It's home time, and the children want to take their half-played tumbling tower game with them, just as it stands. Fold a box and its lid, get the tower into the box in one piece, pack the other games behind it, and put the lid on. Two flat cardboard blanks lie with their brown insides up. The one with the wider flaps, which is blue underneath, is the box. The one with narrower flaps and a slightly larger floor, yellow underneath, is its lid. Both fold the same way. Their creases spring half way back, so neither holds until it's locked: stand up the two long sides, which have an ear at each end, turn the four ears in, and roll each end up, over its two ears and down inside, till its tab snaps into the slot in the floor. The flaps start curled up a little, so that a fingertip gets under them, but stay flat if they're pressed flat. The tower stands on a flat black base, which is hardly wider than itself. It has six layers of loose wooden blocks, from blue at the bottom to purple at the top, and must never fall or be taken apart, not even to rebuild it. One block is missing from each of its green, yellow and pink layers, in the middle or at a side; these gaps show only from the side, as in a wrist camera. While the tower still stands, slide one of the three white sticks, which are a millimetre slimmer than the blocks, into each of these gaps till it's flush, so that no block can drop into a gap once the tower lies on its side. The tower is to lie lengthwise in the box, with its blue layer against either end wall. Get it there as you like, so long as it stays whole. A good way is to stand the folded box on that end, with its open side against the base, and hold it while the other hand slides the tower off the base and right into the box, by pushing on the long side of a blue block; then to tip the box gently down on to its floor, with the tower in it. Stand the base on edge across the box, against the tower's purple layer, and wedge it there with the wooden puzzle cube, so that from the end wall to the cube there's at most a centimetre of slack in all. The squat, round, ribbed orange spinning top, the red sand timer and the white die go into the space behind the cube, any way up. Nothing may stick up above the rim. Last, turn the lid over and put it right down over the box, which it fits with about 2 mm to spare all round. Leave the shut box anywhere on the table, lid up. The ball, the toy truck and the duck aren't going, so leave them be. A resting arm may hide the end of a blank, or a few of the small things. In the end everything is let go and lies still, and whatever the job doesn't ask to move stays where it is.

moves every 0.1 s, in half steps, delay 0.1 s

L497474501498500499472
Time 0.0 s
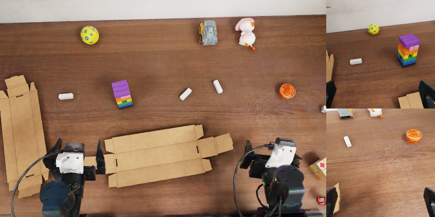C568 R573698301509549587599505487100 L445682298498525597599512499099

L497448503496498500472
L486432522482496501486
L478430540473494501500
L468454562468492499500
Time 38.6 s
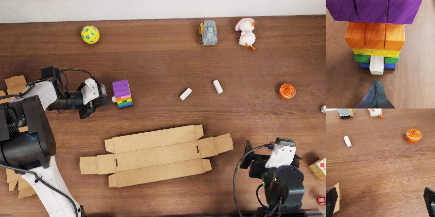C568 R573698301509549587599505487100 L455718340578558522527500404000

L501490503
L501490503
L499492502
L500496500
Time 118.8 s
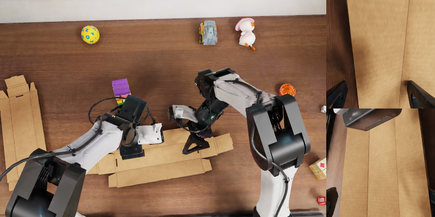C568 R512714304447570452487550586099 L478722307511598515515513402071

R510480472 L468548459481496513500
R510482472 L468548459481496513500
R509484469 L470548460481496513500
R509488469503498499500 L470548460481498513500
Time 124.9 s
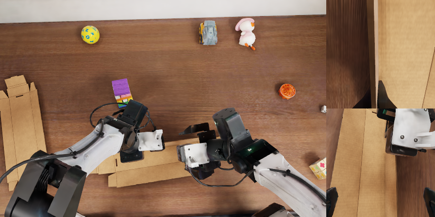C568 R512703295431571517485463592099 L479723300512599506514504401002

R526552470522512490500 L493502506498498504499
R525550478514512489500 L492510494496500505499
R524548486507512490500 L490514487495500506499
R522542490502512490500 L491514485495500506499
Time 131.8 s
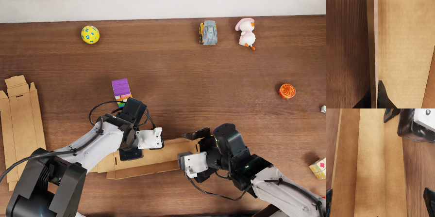C568 R514711298434568531487449585099 L478723301512599506515504401002

R500498504 L471552428474500515499
R499496508 L471552428474500515499
R500494511 L471554428474500515499
R500498511 L471554428474500515499
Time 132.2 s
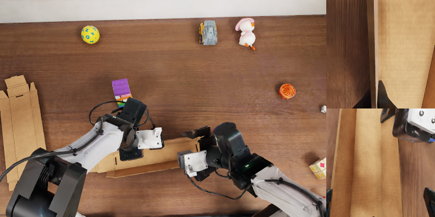C568 R514710299434568533488448584099 L478723301512599506515504401002

R500504511495498498500 L471552428474500515499
R499508513488498497500 L471552428474500515499
R497512512486498498500 L471554428474500515499
R498512510486498498500 L471554428474500515499
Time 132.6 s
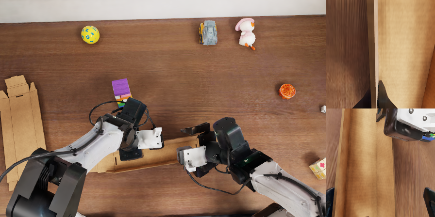C568 R513710302435569532488450586099 L478723301512599506515504401002

R499514508486498498500 L471554428474500515499
R499514508484498497500 L471552428474500515499
R500516504480498496500 L471554428474500515499
R499518502476498496500 L471554428474500515499
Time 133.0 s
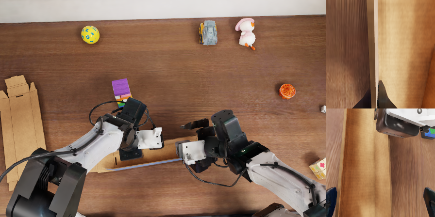C568 R513711304436572526488457590099 L478723301512599506515504401002

R500520500473498497500 L471554428474500515499
R501522498473498497500 L471552428474500515499
R500522496473498497500 L471552428474500515499
R500522496473498497500 L471552428474500515499
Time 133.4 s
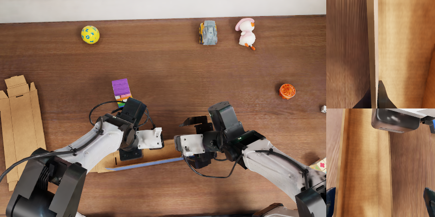C568 R513712305437576517487468594099 L478723301512599506515504401002

R500522496471498496500 L471554428474500515499
R500522496470498498500 L471554428474500515499
R500522496470496498500 L471554428474500515499
R500520496470496498500 L471554428474500515499
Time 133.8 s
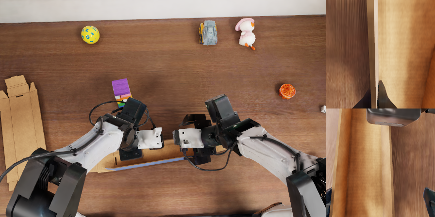C568 R513714305440579506486482597099 L478723301512599506515504401002

R500520496472498499500 L471554428474500515499
R500520496472498499500 L471552428474500515499
R498516495480498500500 L471552428474500515499
R499512493486498502500 L471554428474500515499
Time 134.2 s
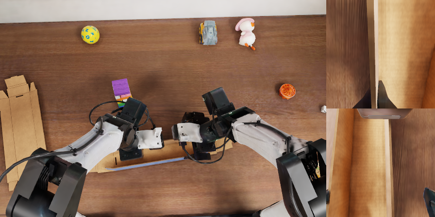C568 R513716305442581495486496599099 L478723301512599506515504401002

R500510491492498503500 L471554428474500515499
R500510491492498503500 L471552428474500515499
R500510491492498503500 L471552428474500515499
R500510491492500503500 L471554428474500515499
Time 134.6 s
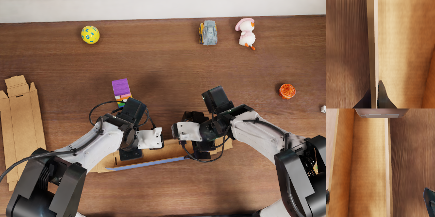C568 R513716306441581494485497599099 L478723301512599506515504401002

R500510491493500501500 L471554428474500515499
R500508491 L471554428474500515499
R499504493 L471554428474500515499
R500502496 L471554428474500515499
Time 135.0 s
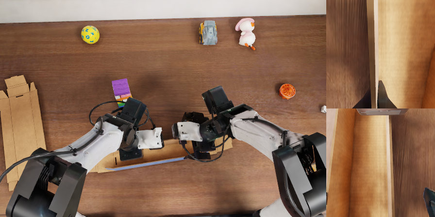C568 R513717305441580492485499599099 L478723301512599506515504401002

R500502496 L471552428474500515499
R500502496 L471552428474500515499
L471554428474500515499
L471554428474500515499
L471554428474500515499
L471552428474500515499
L471552428474500515499
L471552428474500515499
L471554428474500515499
L471554428474500515499
L471554428474500515499
L471554428474500515499
L471554428474500515499
R512504497499500497492 L473550433476500515499
R525508498501500494492 L474546436478500514499
R536516498502500490484 L476544441479500513499
R544522500506500487484 L475544443481500513499
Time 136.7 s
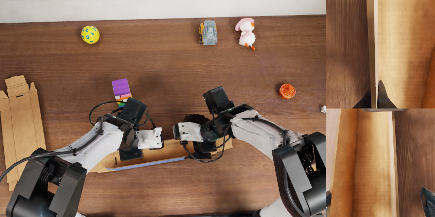C568 R514718304441580491486501599089 L478723301512599506515504401002

R543530497505498483487 L476544446481500513499
R542534499509498480494 L477542448481500513499
R537532501509498480500 L477542448481500513499
R533534499509500480500 L476542450481500513499
